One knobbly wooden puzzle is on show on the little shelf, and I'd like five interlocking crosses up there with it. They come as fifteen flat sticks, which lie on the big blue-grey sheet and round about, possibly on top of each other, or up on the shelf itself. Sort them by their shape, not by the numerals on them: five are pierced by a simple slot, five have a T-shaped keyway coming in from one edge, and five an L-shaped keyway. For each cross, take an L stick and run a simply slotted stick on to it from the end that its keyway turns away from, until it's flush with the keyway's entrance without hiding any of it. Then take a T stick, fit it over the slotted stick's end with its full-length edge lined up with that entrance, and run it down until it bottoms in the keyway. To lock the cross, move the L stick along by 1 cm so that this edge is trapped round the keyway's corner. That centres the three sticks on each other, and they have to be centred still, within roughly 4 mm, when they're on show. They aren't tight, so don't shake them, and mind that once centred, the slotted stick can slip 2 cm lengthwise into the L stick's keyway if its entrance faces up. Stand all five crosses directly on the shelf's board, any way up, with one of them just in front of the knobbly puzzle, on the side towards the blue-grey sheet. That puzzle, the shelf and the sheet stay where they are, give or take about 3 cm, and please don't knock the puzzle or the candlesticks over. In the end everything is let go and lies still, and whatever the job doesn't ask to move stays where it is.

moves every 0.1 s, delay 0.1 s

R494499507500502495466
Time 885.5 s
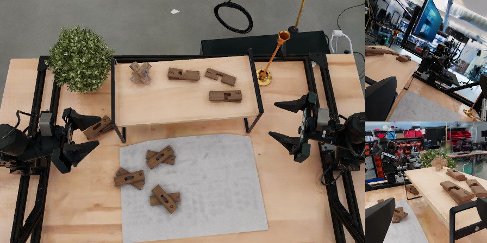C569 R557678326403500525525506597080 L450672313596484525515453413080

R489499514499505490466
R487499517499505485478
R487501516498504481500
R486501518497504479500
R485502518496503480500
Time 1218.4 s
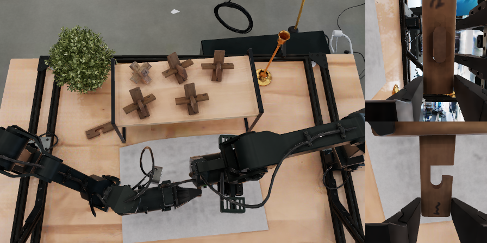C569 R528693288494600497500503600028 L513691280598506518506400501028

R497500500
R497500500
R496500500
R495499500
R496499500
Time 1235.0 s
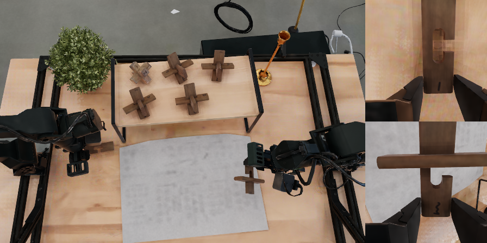C569 R544696299440580501420440500028 L429723312513599502518500402028

L506498492500506499490
L507498490501508498490
L509498487501510498490
L508498488501509498490
L506498492501506499490
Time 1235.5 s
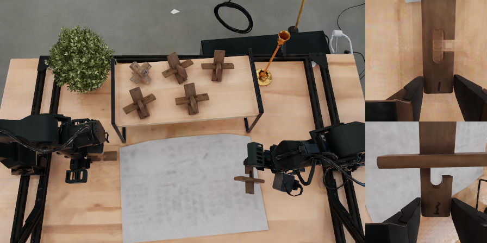C569 R544696299440580501420440500028 L433723307515599501504500400028

L506499492501506498490
L509498491501507496490
L510499489501508495490
L510499489502507495490
L508499491502506496490
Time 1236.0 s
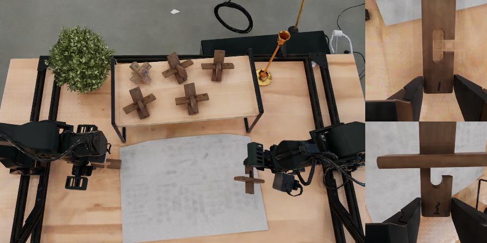C569 R544696299440580501420440500028 L437722303521598500492502400028

L508499492501505495490
L510499491500505494490
L512499490500505494490
L512499490501505494490
L510499490501505494490
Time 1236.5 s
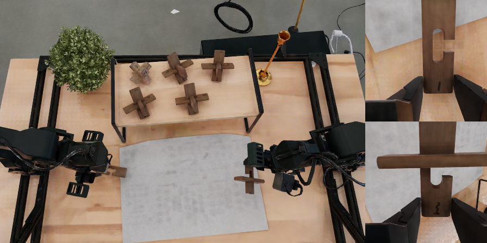C569 R544696299440580501420440500028 L442721298530595500483505402028

L511500492500504493490
L513500492500503493490
L514500492500502493490
L513499492500502493490
L513500493500502493490
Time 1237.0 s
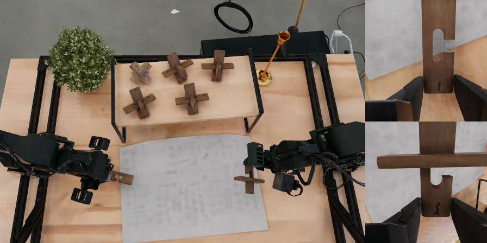C569 R544696299440580501420440500028 L448721294541591499477509403028

L510500494500502494490
L511500495500502494490
L512500495500501494490
L514500495499500493490
L514501495499500493490
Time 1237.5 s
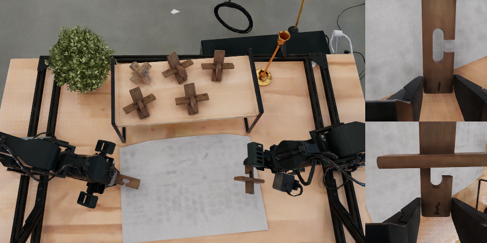C569 R544696299440580501420440500028 L454721291551586498476512404028

L515501495499500493490
L512500496500500494490
L512500497500500494490
L513500498499499494490
L515500497499499493490
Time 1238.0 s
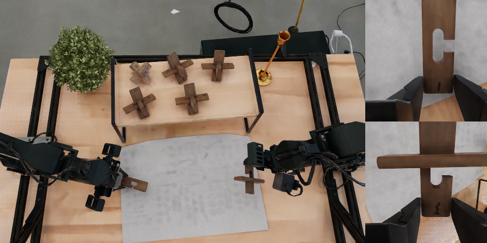C569 R544696299440580501420440500028 L461721290560580497477514404028

L515500497499499493490
L515500498499499492490
L512500498499499494490
L512501499499499494490
L514500500499498494490
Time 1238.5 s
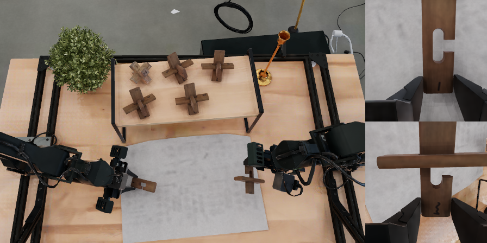C569 R544696299440580501420440500028 L468721289569572497481515403028

L515499500499498493490
L516499499499498493490
L515500499499498493490
L512500499499498494490
L512499500499498494490
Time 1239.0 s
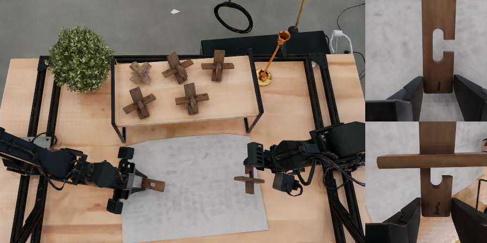C569 R544696299440580501420440500028 L476721289578563499486516402028

L513499501498498494490
L514499501498498494490
L515498500498498493490
L516498500498498493490
L513498501498498494490
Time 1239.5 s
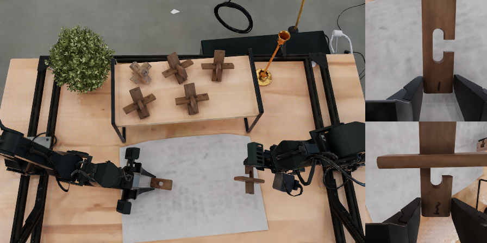C569 R544696299440580501420440500028 L482721289584554500490515402028

L513498501498499494490
L514498500498499494490
L516496500498499493490
L515497501498498493490
L515497501498498493490
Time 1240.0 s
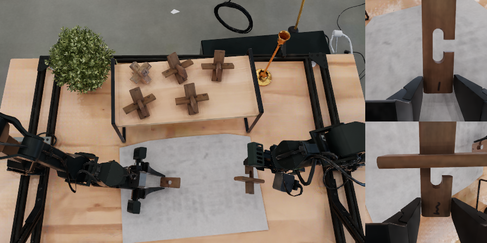C569 R544696299440580501420440500028 L489720290589545501495513401028

L514497501498499494490
L514496501498499494490
L514496501498499494490
L515495500498499493490
L515494500498499493490
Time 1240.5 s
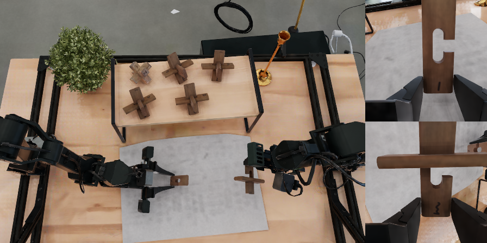C569 R544696299440580501420440500028 L496718291594535502498511401028

L515495501498499493490
L515495501499499494490
L514495500499499494490
L514494500499499493490
L514493500498499493490
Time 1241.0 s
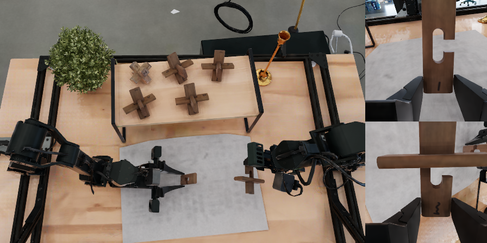C569 R544696299440580501420440500028 L504716291597524503501508400028

L514493500498499493490
L514494500499499494490
L514493501499499494490
L510494501499500495490
L521487499498500490490
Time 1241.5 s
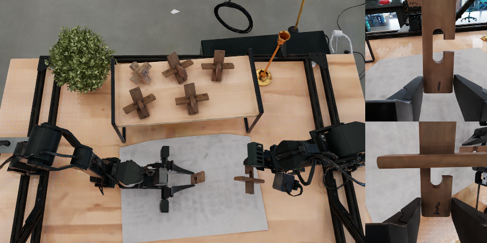C569 R544696299440580501420440500028 L510713291599513504503506400028

L535477496497499483490
L541469493497499483490
L539467491497500486490
L530472493498501492490
L521478494499501497490
